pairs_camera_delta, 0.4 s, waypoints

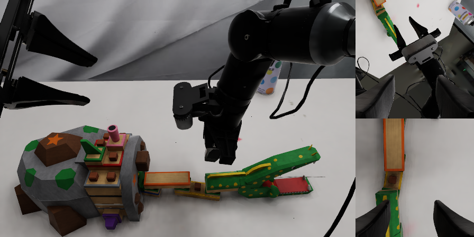R 62 51 456, -17 68 71, 2 -72 70, 46. L -116 -46 275, 78 22 59, 9 -97 24, 44. Camera 471, -5 -73 -68

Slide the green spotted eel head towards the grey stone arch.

R: position x=+156 y=-31 z=-41 rotation rx=+4.4 ry=-0.9 rz=-3.4 grip=+11 | L: position x=+0 y=+0 z=+0 grip=-1
